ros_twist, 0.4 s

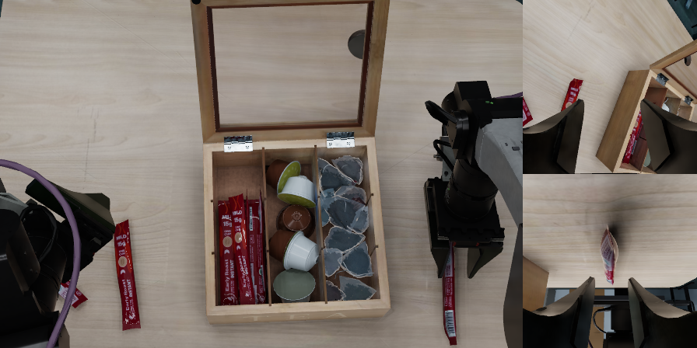R 275 -202 36, -31 0 -95, -1 -100 0, 35. L 289 261 181, 81 6 -58, 44 -72 54, 60. Camera 48 45 1058, 32 1 -95, 3 -100 0

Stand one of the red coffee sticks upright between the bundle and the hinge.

right_twist: {linear: {x: 0.000, y: -0.003, z: -0.027}, angular: {x: -0.01, y: 0.00, z: -0.01}}
right_gripper: {position: 0.031}
left_twist: {linear: {x: 0.000, y: 0.000, z: 0.000}, angular: {x: 0.00, y: 0.00, z: 0.00}}
left_gripper: {position: 0.060}
